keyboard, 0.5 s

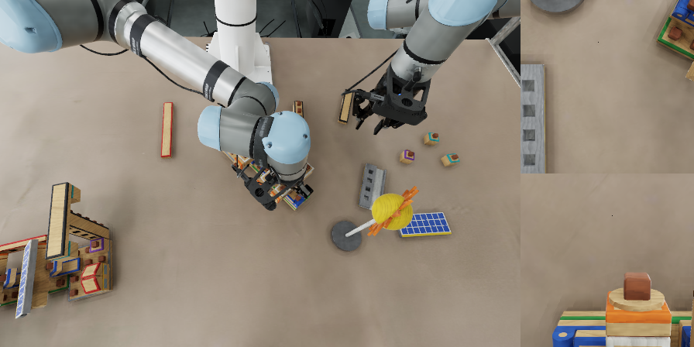R 113 603 263, 18 97 18, -68 -1 74, 32. L 293 474 363, 0 100 0, -94 0 34, 42. Camera 697, 5 90 43, 100 -5 0

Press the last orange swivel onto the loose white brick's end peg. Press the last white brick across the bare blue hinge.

R> d15 f7 s17 x32 L> x1
